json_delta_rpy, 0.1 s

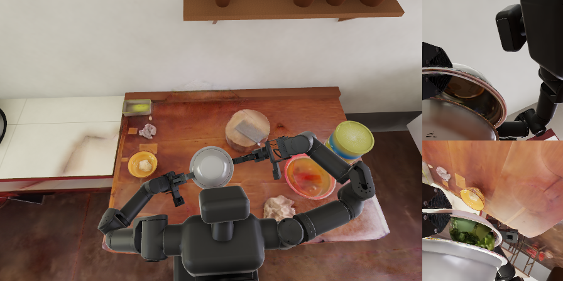R 351 -86 407, 1 84 -54, -51 46 73, 7. L 285 102 425, -10 -63 77, 43 -73 -54, 11. Camera -106 47 1472, 47 -3 -88, -4 -100 1

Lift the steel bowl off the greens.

{"right": {"position": {"x": -1.2, "y": -0.9, "z": 1.1}, "rotation": {"roll": -0.4, "pitch": 2.0, "yaw": 0.0}, "grip": 0.00}, "left": {"rotation": {"roll": -0.4, "pitch": 1.4, "yaw": 0.0}, "grip": 0.00}}
